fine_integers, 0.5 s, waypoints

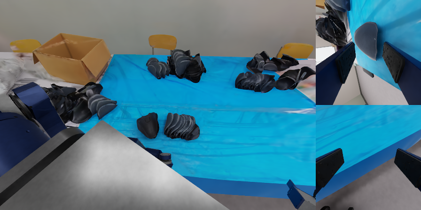R 578 -372 131, 75 3 -67, 3 -100 -2, 86. L 288 427 64, -15 85 -50, 9 -49 -87, 43. Base. Head 35 49. Camera 105 36 855, 53 39 -75, 58 -81 -1
57812,-37195,13099,-28416,-321,-12732,8600,28805,42652,6410,-20864,-1802,1015,4311,0,0,0,6185,8484

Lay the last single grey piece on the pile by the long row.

57820,-37218,13116,-28414,-313,-12743,8600,28097,46285,4363,-20781,-1889,1107,4408,-4,3,-3,6157,8484
